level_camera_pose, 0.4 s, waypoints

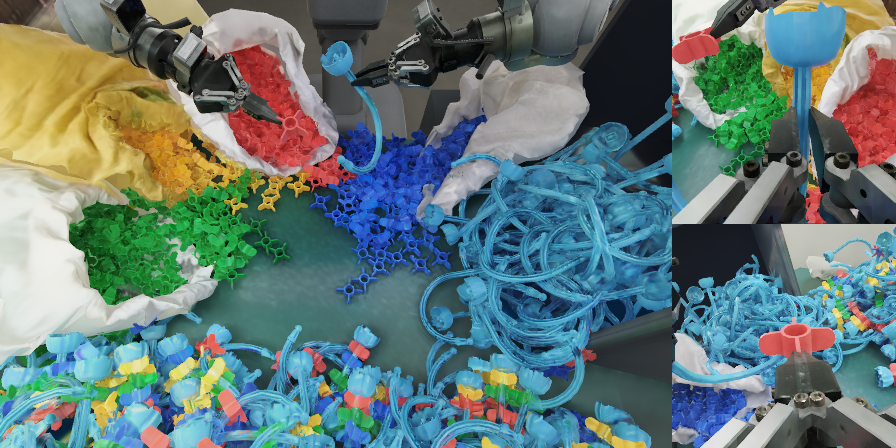R -84 409 375, 87 24 -44, -48 19 -85, 2. L 34 415 462, -95 32 -5, -3 6 100, 10. Camera 757, 0 89 45, 100 0 0
R479602344587524456452519415002 L509604366405532495497506600010

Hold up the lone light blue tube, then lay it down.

R483600343585515449447525419000 L513593370402520496496500600000
